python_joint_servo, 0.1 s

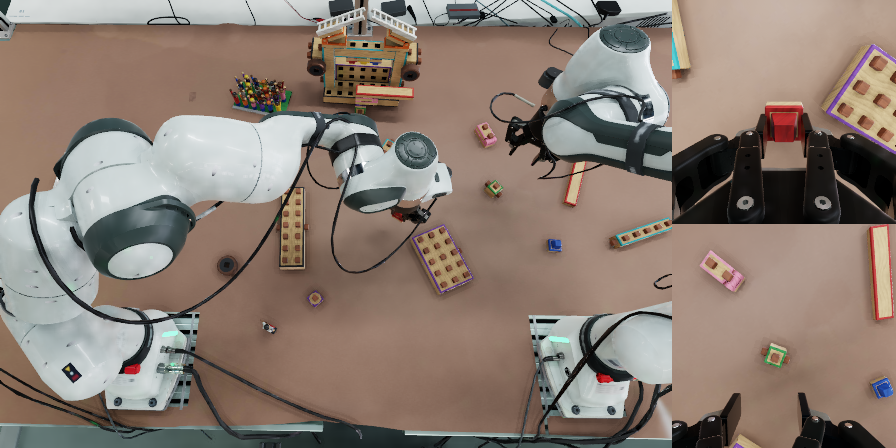R joints 17 -12 4 -144 1 132 50, 411 -369 206, 0 -1 -100, -50 -86 1, 51. L joints -45 34 -20 -101 17 137 -40, 302 -91 107, 5 -7 -100, -57 -82 3, 31. Camera -49 58 1044, 33 1 -95, 1 -100 -1
right.servo_j([0.290, -0.212, 0.067, -2.512, 0.012, 2.304, 0.875])
right.gripper.move(0.051)
left.servo_j([-0.790, 0.587, -0.352, -1.769, 0.304, 2.398, -0.698])
left.gripper.move(0.031)

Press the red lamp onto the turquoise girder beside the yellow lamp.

left.servo_j([-0.654, 0.590, -0.359, -1.772, 0.237, 2.417, -0.555])
left.gripper.move(0.000)
